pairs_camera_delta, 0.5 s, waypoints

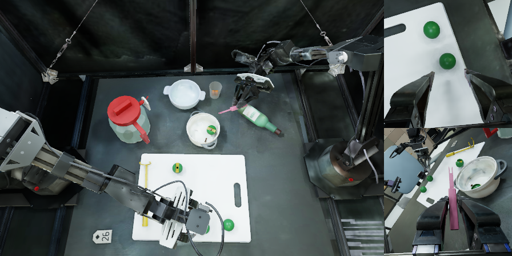R 149 -76 804, -63 76 -15, -51 -26 82, 13. L 8 275 694, 55 51 67, -29 86 -41, 48. Camera 811, -1 -44 -90

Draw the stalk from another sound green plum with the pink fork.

R: position x=+14 y=+1 z=+7 rotation rx=-11.7 ry=+3.3 rz=+8.0 grip=-13 | L: position x=+0 y=+0 z=-1 rotation rx=+0.0 ry=+0.1 rz=+0.0 grip=+1
